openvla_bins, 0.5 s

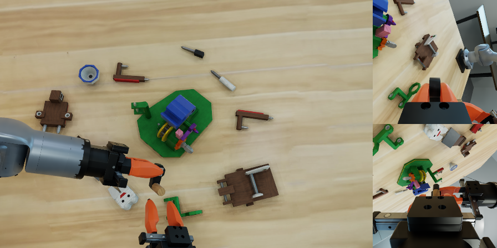R -44 142 563, -24 -64 73, -86 -20 -46, 31. L -57 83 593, 86 21 46, 44 13 -89, 13. Camera 756, 0 -30 -95

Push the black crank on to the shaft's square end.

128 128 128 128 128 128 85 133 132 125 136 131 132 0
